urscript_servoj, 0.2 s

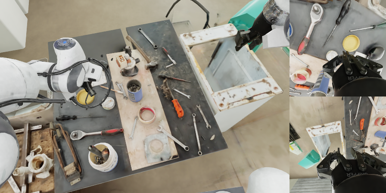R joints 83 -60 -69 -116 -59 96 26, 541 -423 335, 17 -1 -99, 1 100 -1, 49. L joints -2 21 -7 -123 7 144 44, 565 221 73, 0 2 -100, 86 51 1, 9. Camera 117 8 843, 46 -6 -89, -12 -99 0
servoj([1.4516, -1.0466, -1.2060, -2.0308, -1.0240, 1.6762, 0.4482]) # right
rq_move(115) # right
servoj([-0.0282, 0.3608, -0.1255, -2.1479, 0.1197, 2.5100, 0.7740]) # left
rq_move(229) # left

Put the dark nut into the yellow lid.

rq_move(117) # right
servoj([0.0132, 0.4600, -0.1255, -2.0620, 0.1027, 2.5210, 0.8511]) # left
rq_move(255) # left
